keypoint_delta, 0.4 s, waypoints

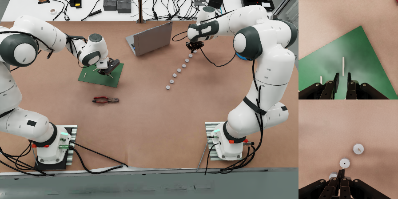R 339 1007 841, -1 100 -1, 100 1 1, 3. L -276 1046 668, 0 100 0, -65 0 -76, 22. Camera 1076, 2 91 40, 100 -2 0

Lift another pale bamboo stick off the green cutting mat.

R502507503506501499497501499 L500503500503499503498500496
